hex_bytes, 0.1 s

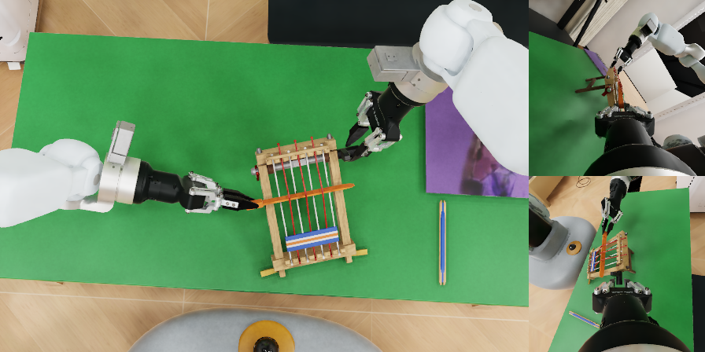R 148 1089 340, -37 89 -27, -20 21 96, 27. L -21 1089 249, 96 24 -13, 12 -80 -59, 16. Camera 1461, 0 97 26, 100 0 0

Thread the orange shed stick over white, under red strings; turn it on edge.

7F87F579D800800800B9A800800800800800800FFF
